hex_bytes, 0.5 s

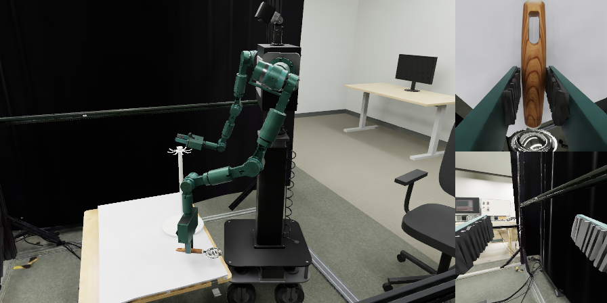R -329 691 2164, -97 -25 -1, -1 0 100, 80. L -166 898 1235, 0 100 0, 19 0 98, 25. Base. Camera 957, 0 34 94, 100 0 0

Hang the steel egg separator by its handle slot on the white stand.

8028027FC800800800000709A2F4C27E9BB08A3FFF8018007FC
